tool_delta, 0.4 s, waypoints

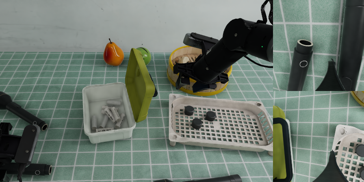R 144 408 477, -31 89 35, 95 29 10, 47. L -291 492 278, -6 99 16, 1 16 -99, 45. Camera 522, 1 67 74, 100 -2 0

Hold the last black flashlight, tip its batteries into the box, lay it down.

R500500500500500500501 L500506500498500500501
